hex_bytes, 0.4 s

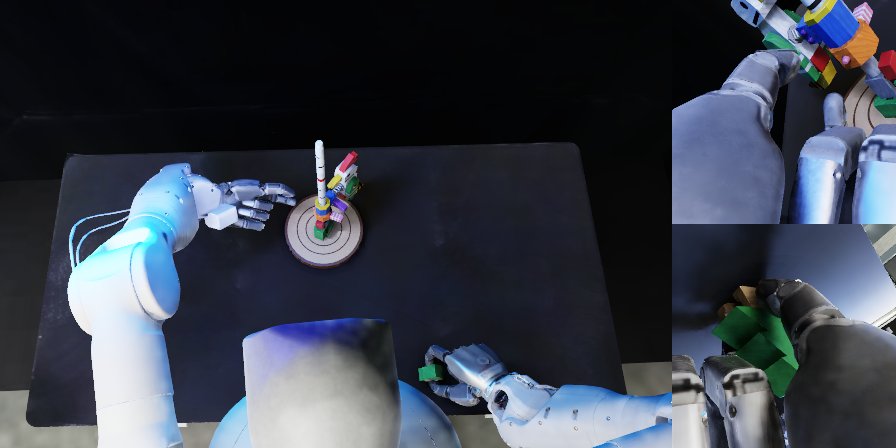R 181 1218 151, -49 87 -3, 4 -1 -100, 21, tips -45 -80 199, -44 -110 200, -26 -75 100, -5 -78 94, 13 -85 83. L -98 1089 477, 100 2 -5, -2 100 0, 32, tips -44 76 196, -44 115 197, -25 76 99, -4 79 94, 15 84 84. Camera 1231, -1 93 36, 100 1 0

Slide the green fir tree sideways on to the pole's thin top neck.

76E8046EF800800800FFF800800800800800800800800800800800800800800800800800800800800800A4D800800800800800800800800800800800800800800800
